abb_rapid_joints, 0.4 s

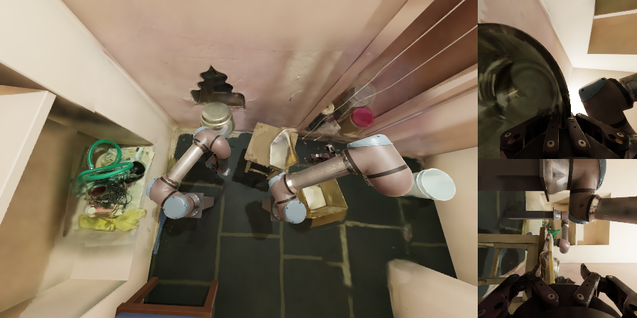R joints 23 -46 100 -53 -65 -89, 341 -474 212, 4 100 0, 1 0 100, 88. L joints 58 5 98 -175 80 -68, 531 189 127, 34 -2 94, -93 15 34, 7. Camera 71 -22 1146, 25 2 -97, 4 -100 -1
T_ROB_R: MoveAbsJ [23.4,-46.1,99.8,-53.3,-64.7,-89.2], vmax, fine, tool0;
T_ROB_R: g_MoveTo 87.6;
T_ROB_L: MoveAbsJ [58.3,4.5,97.9,-174.9,80.2,-67.7], vmax, fine, tool0;
T_ROB_L: g_MoveTo 7.5;

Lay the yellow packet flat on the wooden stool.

T_ROB_L: MoveAbsJ [60.9,2.6,94.2,-170.4,82.1,-70.6], vmax, fine, tool0;
T_ROB_L: g_MoveTo 0.0;
